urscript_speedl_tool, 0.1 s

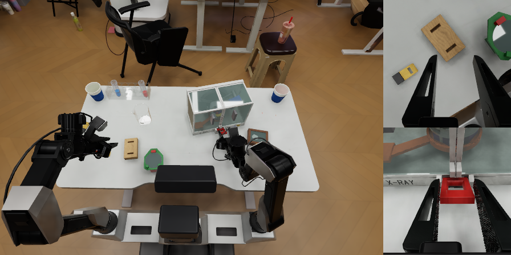R 155 831 468, -23 32 92, 97 2 23, 34. L -302 697 347, 35 77 54, 85 -1 -53, 36. Camera 896, 1 86 51, 100 -1 0

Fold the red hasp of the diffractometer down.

speedl(in_tool([0.029, 0.002, -0.003, -0.04, 0.05, 0.03]), a=5) # right
rq_move(208) # right
speedl(in_tool([0.000, 0.000, 0.000, 0.00, 0.00, 0.00]), a=5) # left
rq_move(158) # left
